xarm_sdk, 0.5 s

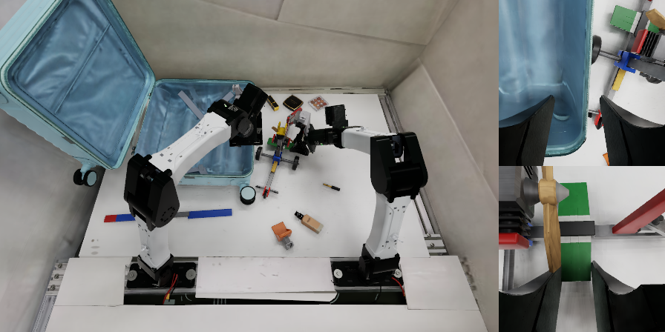R 451 -125 34, 28 82 -51, 94 -33 0, 32. L 380 47 160, 53 -11 -84, -4 -99 10, 51. Camera -115 39 850, 51 0 -86, -1 -100 -1
right.set_servo_cartesian([450.9, -125.0, 33.8, -179.5, -59.7, 70.3])
right.set_gripper_position(283)
left.set_servo_cartesian([380.4, 46.7, 159.9, 173.1, -32.0, 1.4])
left.set_gripper_position(458)

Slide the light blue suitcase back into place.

right.set_servo_cartesian([451.0, -125.2, 33.6, -179.5, -59.5, 70.2])
right.set_gripper_position(190)
left.set_servo_cartesian([389.2, 37.0, 125.2, 173.2, -31.8, 0.7])
left.set_gripper_position(466)
